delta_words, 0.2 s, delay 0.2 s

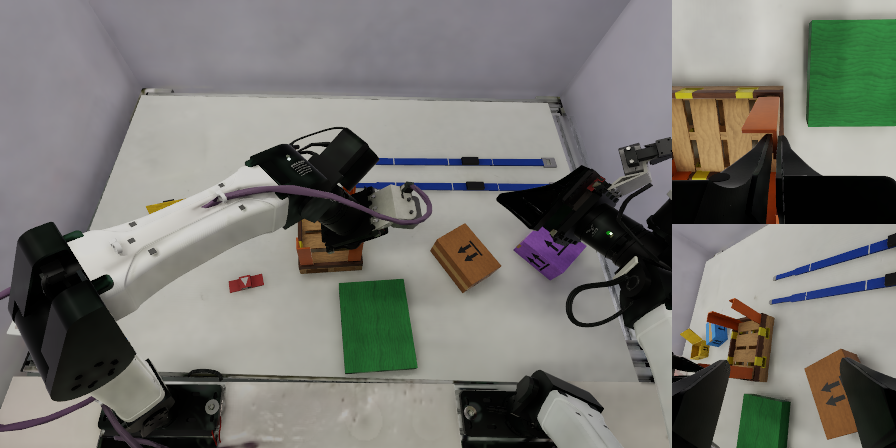R 295 490 286, -45 29 84, 74 65 17, 91. L 29 569 254, 51 86 4, 7 1 -100, 3. Camera 706, -1 89 45, 100 1 0

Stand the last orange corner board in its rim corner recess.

R right 0 open 1 L right 5 down 11 near 1 tipright 1 close 3
